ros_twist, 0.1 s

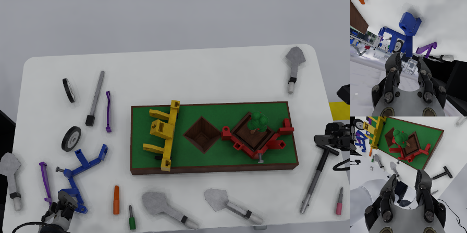R 397 -297 241, 34 55 -76, 35 -83 -44, 45. L 316 362 78, 77 4 -64, -39 82 -42, 39. Camera 139 72 1019, 39 -2 -92, -6 -100 0

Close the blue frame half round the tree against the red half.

right_twist: {linear: {x: 0.000, y: 0.000, z: 0.000}, angular: {x: 0.00, y: 0.00, z: 0.00}}
right_gripper: {position: 0.045}
left_twist: {linear: {x: 0.008, y: -0.001, z: -0.014}, angular: {x: 0.01, y: 0.01, z: -0.02}}
left_gripper: {position: 0.040}
